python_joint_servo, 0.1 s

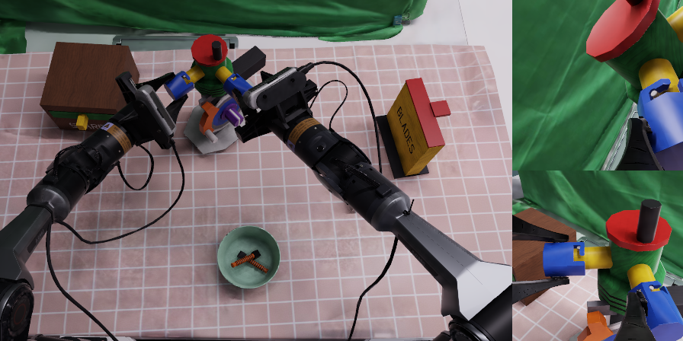R joints 34 92 -69 -17 0 14, 412 0 266, 76 55 -34, 60 -80 3, 51. L joints -9 92 -51 51 -34 6, 442 137 210, 79 -56 -24, -53 -45 -72, 35. Camera 10 -3 912, 37 -1 -93, 1 -100 1
right.servo_j([0.598, 1.605, -1.207, -0.293, 0.008, 0.252])
right.gripper.move(0.051)
left.servo_j([-0.152, 1.603, -0.882, 0.891, -0.594, 0.108])
left.gripper.move(0.035)

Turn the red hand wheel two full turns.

right.servo_j([0.583, 1.714, -1.477, 0.145, 0.232, -0.194])
right.gripper.move(0.046)
left.gripper.move(0.000)
